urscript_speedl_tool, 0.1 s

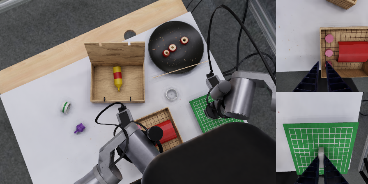R 284 1083 109, 0 100 -1, 92 0 38, 12. L -2 1020 -2, -2 100 8, 92 -1 38, 18. Camera 1129, 0 99 17, 100 0 0

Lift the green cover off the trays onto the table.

speedl(in_tool([-0.012, -0.003, 0.040, 0.01, -0.02, 0.03]), a=5) # right
rq_move(255) # right
speedl(in_tool([-0.001, 0.005, 0.005, 0.00, 0.00, 0.00]), a=5) # left
rq_move(208) # left
